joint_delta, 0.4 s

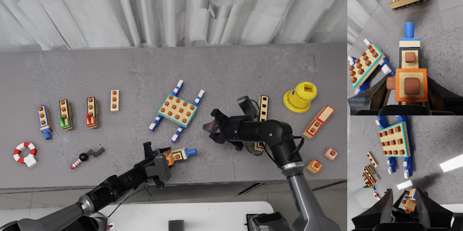R joints 12 72 -67 39 64 40, 274 -113 164, 30 61 -74, -50 -56 -66, 34. L joints -51 69 -30 -4 -5 40, 226 17 60, 54 -66 -52, -82 -26 -51, 43. Camera -6 -8 888, 42 1 -91, -2 -100 -2

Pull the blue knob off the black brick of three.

R472507642782497302499 L521458571356338748457
